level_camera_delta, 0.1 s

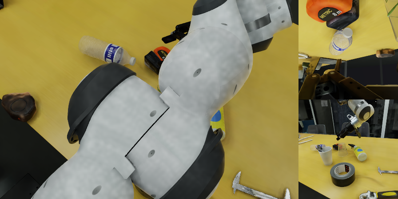R 33 670 608, -81 57 13, -14 3 -99, 88. Camera 796, 0 83 56, 100 0 0

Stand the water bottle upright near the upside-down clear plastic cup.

R466502515495508493500
